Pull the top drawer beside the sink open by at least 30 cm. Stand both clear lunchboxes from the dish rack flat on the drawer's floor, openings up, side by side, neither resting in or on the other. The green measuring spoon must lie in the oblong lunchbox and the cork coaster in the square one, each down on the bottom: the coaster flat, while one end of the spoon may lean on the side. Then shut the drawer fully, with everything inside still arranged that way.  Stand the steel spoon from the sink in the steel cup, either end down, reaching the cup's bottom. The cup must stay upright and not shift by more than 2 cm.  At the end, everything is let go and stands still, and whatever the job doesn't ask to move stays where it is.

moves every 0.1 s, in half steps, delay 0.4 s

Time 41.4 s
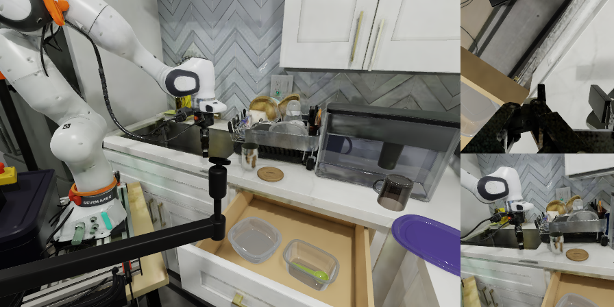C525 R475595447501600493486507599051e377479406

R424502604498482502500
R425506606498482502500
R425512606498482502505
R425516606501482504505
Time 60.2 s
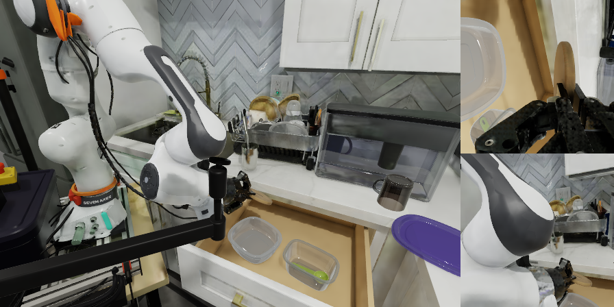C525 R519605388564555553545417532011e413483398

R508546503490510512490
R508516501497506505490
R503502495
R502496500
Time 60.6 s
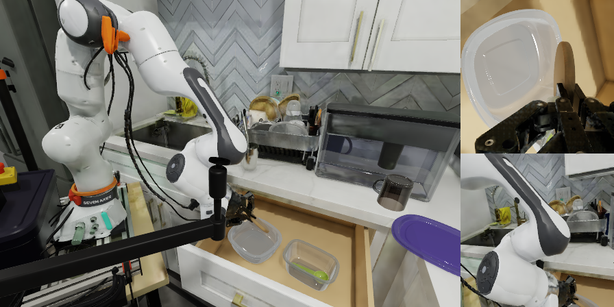C525 R521629390557576531567435535011e426488404

hold
R502496502
R502496502
hold
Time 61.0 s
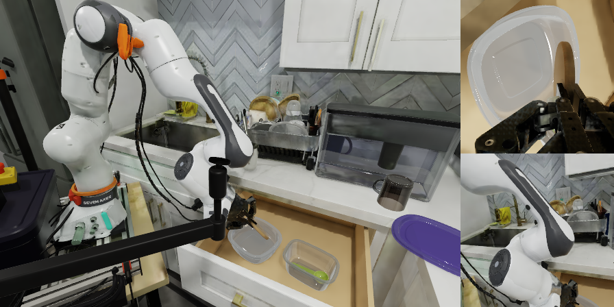C525 R522633390555579527571439535010e431490406

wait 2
R502520500
R502542502
R505554503
R506548501
R508522501500500498518
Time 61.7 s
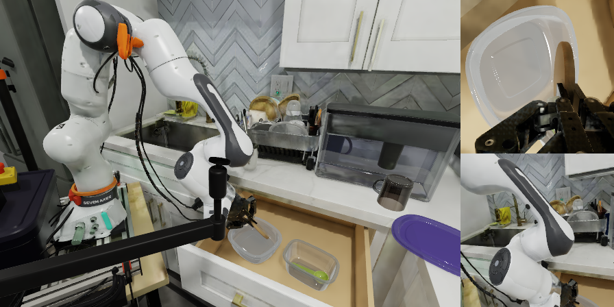C525 R522633390556579527571438534010e431491406

R506508501500500498518
R504504501500498500540
R504506501500498500538
R495504497500500500540
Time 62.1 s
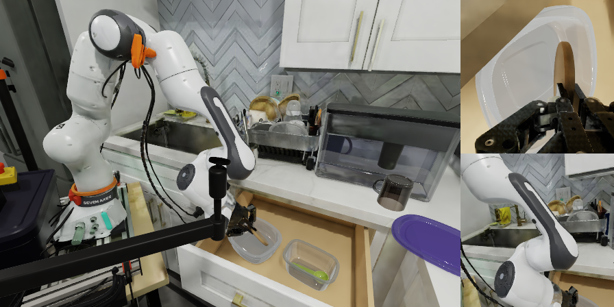C525 R522642391555579527571439534010e437495407

R491500493500500500532
R484498490500500500534
R485494492500500500526
R492496497500498500517
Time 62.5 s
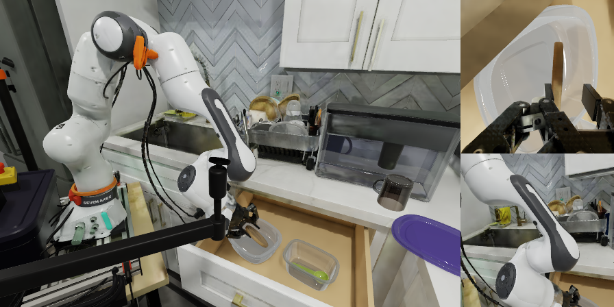C525 R523643391555579527571438535042e438495407

R498498500500498500508
hold
hold
hold
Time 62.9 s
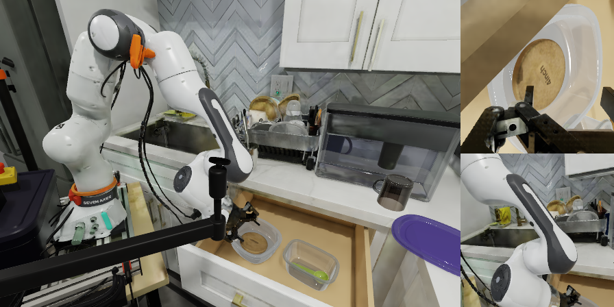C525 R520642389555579526571439534077e437495406

R493476495
R487450492
R467422466500500500489
R451416444498500502489
R439432416499500506474
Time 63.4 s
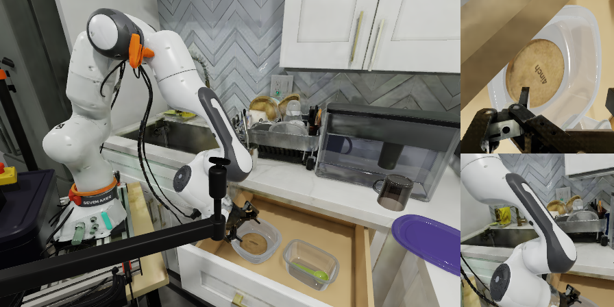C525 R520642389555579527571439535081e435493406

R438442406497500508482
R435450404497500508466
R437448404499500508476
R435448404499500506468
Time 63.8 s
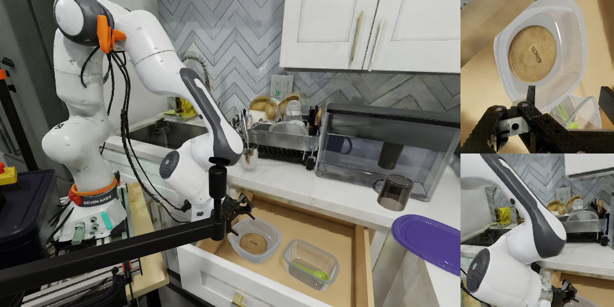C525 R513627380555580525572440535069e422486403

R435452402497500508477
R428480411497500508470
R423506416496500511479
R438554450497500510487
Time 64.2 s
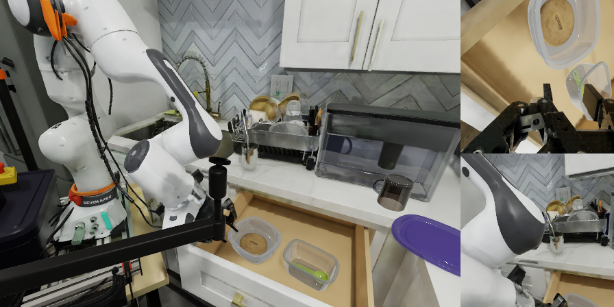C525 R501616360551583523575444536035e407481397

R459578484497498508500
R482572505
R490548497
R499510496
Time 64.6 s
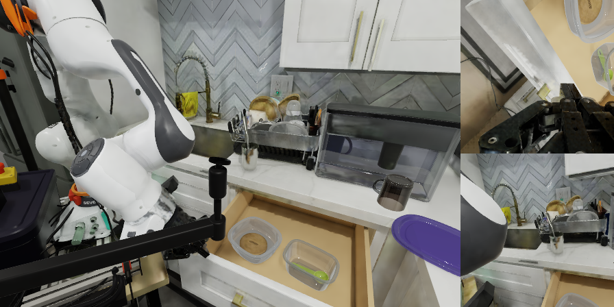C525 R485614342546587521579450536002e401480394

R498504498
hold
hold
hold
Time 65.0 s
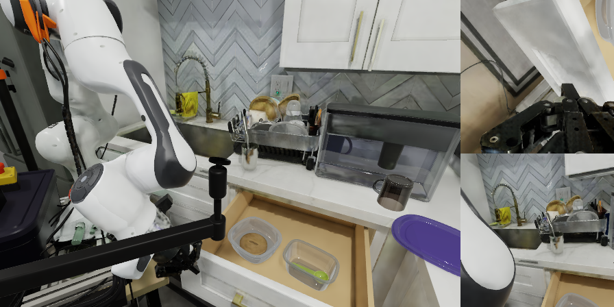C525 R481626341543588520580453538000e410482392

R513500520
R522500543
R537500571503492495500
R541500585507484491500
R555500615516476486500
R563502628516474486500
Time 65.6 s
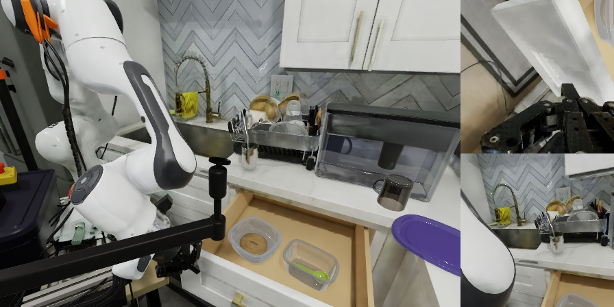C525 R482626343543588521579452538000e411483393

R561504625516474486500
R557504615514474486500
R556504607514474484500
R556504609514474484500
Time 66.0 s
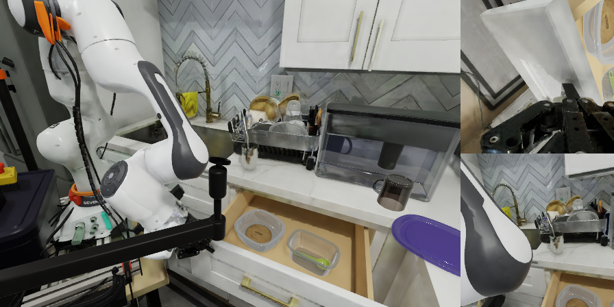C525 R491626361546584530571445544000e412483395

R559504615516474484500
R558504617514472486500
R554504609512474486500
R551504600512478488500
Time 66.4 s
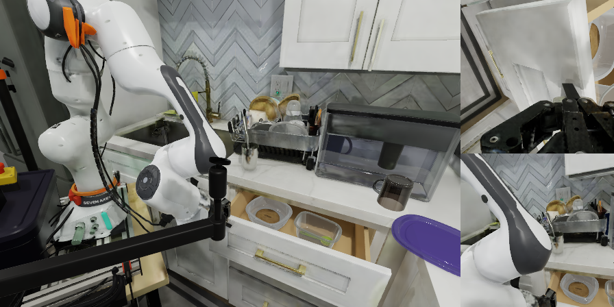C525 R503627384547575547555434551000e418484398

R539502571509486493500
R528502551503494495500
R519500532
R514500528
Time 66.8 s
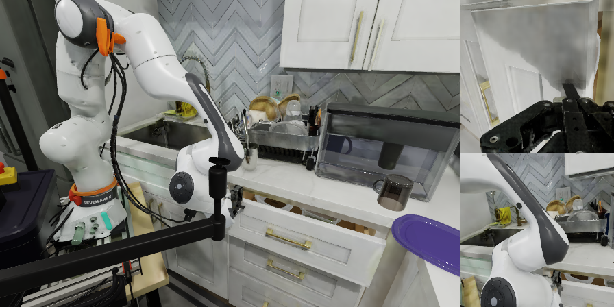C525 R514627407543565563537424553000e427488401

R508500515
R505500509
R503498508
R505498507
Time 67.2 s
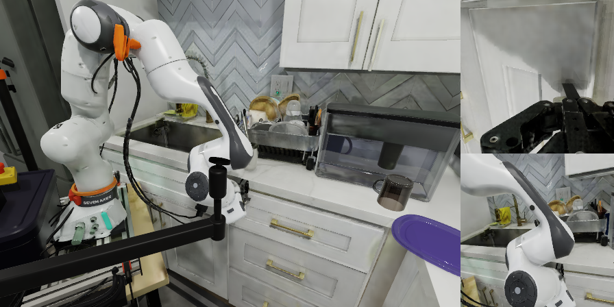C525 R519627417542562566532421552000e431490403

R503498508
R503498508
R505498507
R505498507
R505498507
R503498508
R505498507
R505498507
R505498507
R494492487502500500518
R483484464502500500518
R469476438502498500539
R459474425500500500530
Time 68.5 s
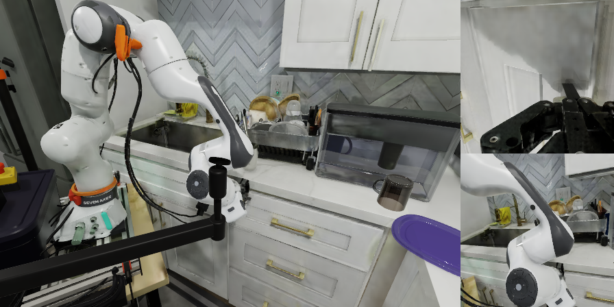C525 R519628418542562566533422553000e431490404

R466482444500500502531
R477488465500500502522
R490496487500498502514
R495498493500498500505
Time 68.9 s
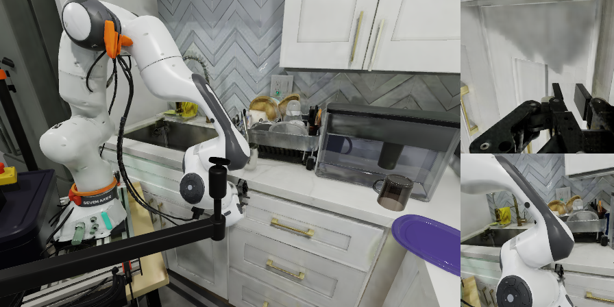C525 R516625410543561567532421552025e428489401

hold
hold
R497500496
R497500496
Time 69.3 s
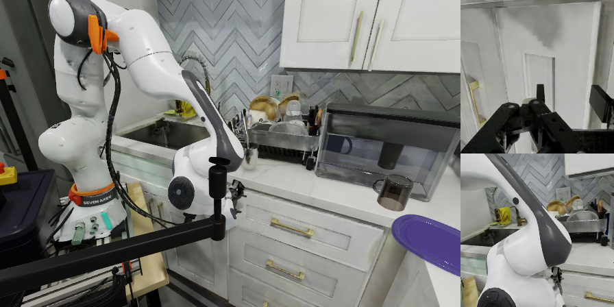C525 R512622404542561567533421552053e425487399

hold
hold
hold
hold
hold
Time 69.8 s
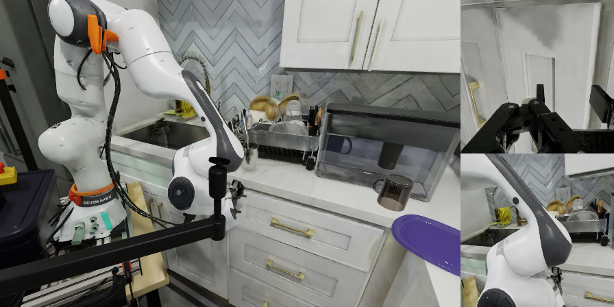C525 R512622403542561567532421552053e425487399

hold
hold
hold
hold
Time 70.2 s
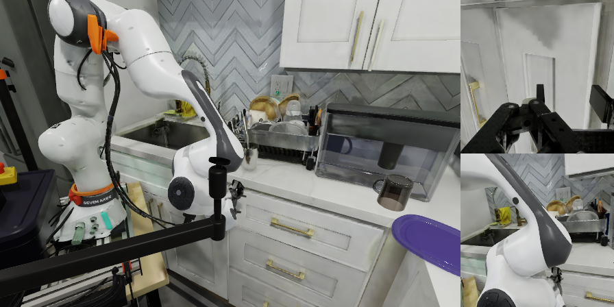C525 R512622403542561567532421552053e425487399

hold
hold
hold
hold
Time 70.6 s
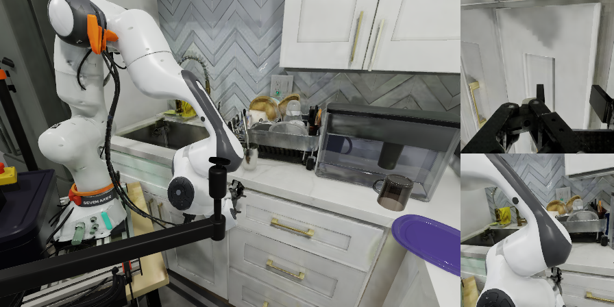C525 R512622403542561567532421552053e425487399

done
